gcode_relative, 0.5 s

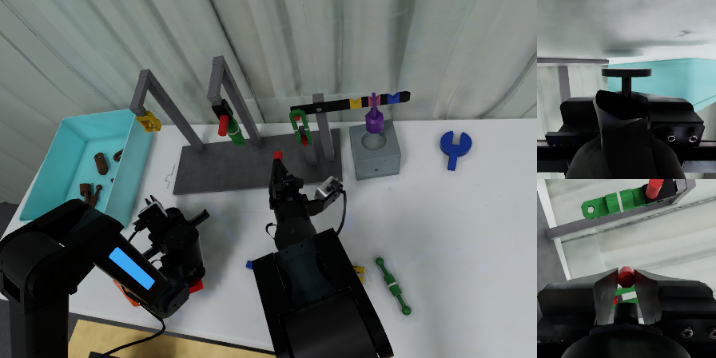R 484 12 157, 91 42 5, 6 -25 97, 16. L 404 289 51, 68 70 -23, -71 70 2, 12. Camera 165 -189 705, 45 32 -84, 20 -95 -26

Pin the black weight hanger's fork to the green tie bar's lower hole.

T1 G91 G1 X0.0 Y0.0 Z0.0 A0.0 B0.0 C0.0 S0.0
T2 G91 G1 X29.0 Y-26.4 Z2.0 A0.2 B-0.1 C-19.8 S0.0
